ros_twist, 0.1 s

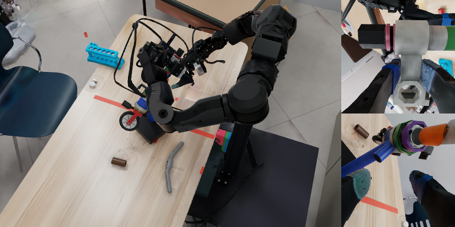R 305 -53 173, 31 95 -11, 52 -7 85, 43. L 322 -62 300, 0 -68 -73, 34 69 -64, 20. Camera -20 739 1240, 21 -52 -83, -93 -38 0

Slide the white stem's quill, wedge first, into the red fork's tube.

right_twist: {linear: {x: 0.000, y: 0.000, z: 0.000}, angular: {x: 0.00, y: 0.00, z: 0.00}}
right_gripper: {position: 0.043}
left_twist: {linear: {x: 0.003, y: 0.010, z: -0.016}, angular: {x: 0.00, y: 0.00, z: 0.00}}
left_gripper: {position: 0.000}
